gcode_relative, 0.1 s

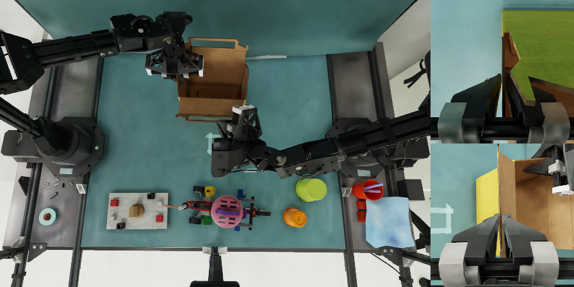R 24 -20 209, 58 55 -60, 74 -4 67, 2. L 185 107 141, 0 -1 -100, -3 -100 1, 2. Camera -152 -1 784, 21 0 -98, 0 -100 0

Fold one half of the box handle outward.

T1 G91 G1 X-0.3 Y0.1 Z0.1 A0.0 B0.0 C0.0 S0.0
T2 G91 G1 X0.0 Y0.0 Z0.0 A0.0 B0.0 C0.0 S0.0
